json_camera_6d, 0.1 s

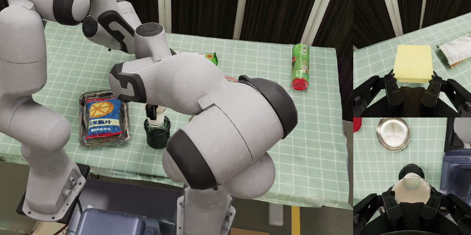R -68 -31 1195, 0 58 81, -16 80 -57, 65. L -162 -287 1504, 36 2 93, 82 47 -33, 61. Camera 1155, 0 -58 -82
{"right": {"position": [-0.068, -0.031, 1.195], "rotation": [0.987, 0.131, -0.093, -0.161, 0.804, -0.572], "gripper": 0.065}, "left": {"position": [-0.162, -0.287, 1.504], "rotation": [0.445, -0.882, -0.154, 0.820, 0.470, -0.326], "gripper": 0.061}}

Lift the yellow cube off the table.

{"right": {"position": [-0.067, -0.031, 1.195], "rotation": [0.987, 0.128, -0.094, -0.159, 0.805, -0.572], "gripper": 0.064}, "left": {"position": [-0.159, -0.292, 1.458], "rotation": [0.443, -0.881, -0.167, 0.811, 0.473, -0.345], "gripper": 0.060}}
